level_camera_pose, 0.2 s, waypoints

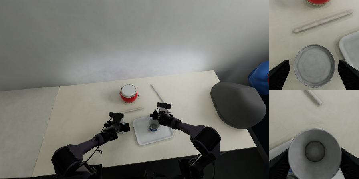R 177 969 434, 12 87 48, 98 -2 -22, 76. L -118 955 373, 8 82 57, 99 1 -14, 87. Camera 1067, -1 83 56, 100 2 0
R544742359512587548598498478076 L470739343508582557599501486087

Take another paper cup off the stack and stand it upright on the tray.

R543744359510587549598500479072 L470740344507582557599501486088
